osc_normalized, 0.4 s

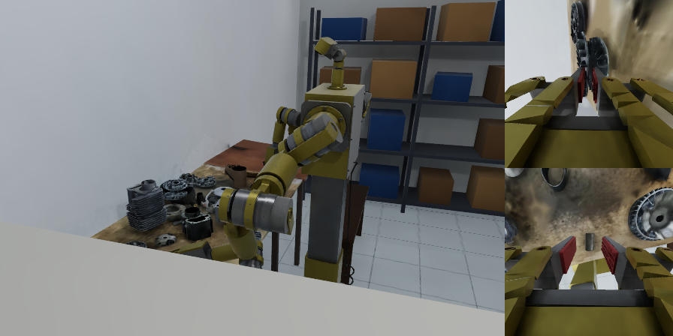R 292 -112 101, 14 1 -99, -26 -96 -5, 39. L 430 551 54, 91 4 -41, -41 -3 -91, 11. Camera -236 1391 773, 36 -87 -34, -93 -38 0

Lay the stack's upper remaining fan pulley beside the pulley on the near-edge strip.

[0.000, 0.000, 0.000, 0.000, 0.000, 0.000, 0.04, -0.454, -0.065, 0.171, 0.015, -0.203, -0.027, 1.00]
